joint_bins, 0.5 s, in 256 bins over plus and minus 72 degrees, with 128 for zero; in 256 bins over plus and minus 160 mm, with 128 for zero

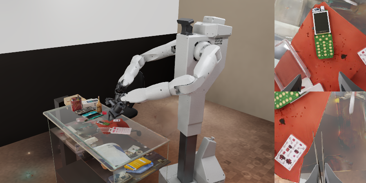R joints -67 -28 89 76 -118 -36 -42, 702 -15 45, 36 19 -91, 23 -97 -11, 8. L joints 69 36 -90 -67 55 34 23, 768 122 68, 37 -42 -83, -80 -59 -6, 49. Torso joints -39. Base. Camera 1175 1671 860, -34 -87 -34, -93 37 0

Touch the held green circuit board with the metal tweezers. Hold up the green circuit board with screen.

127 142 128 114 127 128 126 0 129 140 128 118 128 128 131 143 128 128 128 128
